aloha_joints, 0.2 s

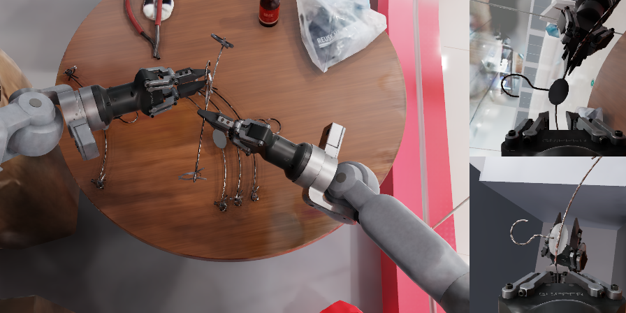R joints -27 64 -44 65 118 -29 -50, 508 103 247, 22 93 29, 16 26 -95, 2. L joints 5 -29 69 -83 18 -30 -26, 578 114 243, 49 -86 -11, -22 0 -98, 24. Camera 100 -13 1036, 39 6 -92, 15 -99 0
[0.086, -0.501, 1.207, -1.451, 0.319, -0.520, -0.450, 0.24, -0.472, 1.125, -0.773, 1.127, 2.063, -0.499, -0.872, 0.02]

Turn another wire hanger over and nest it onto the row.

[0.082, -0.535, 1.203, -1.434, 0.306, -0.501, -0.435, 0.25, -0.472, 1.125, -0.773, 1.127, 2.063, -0.499, -0.872, 0.00]
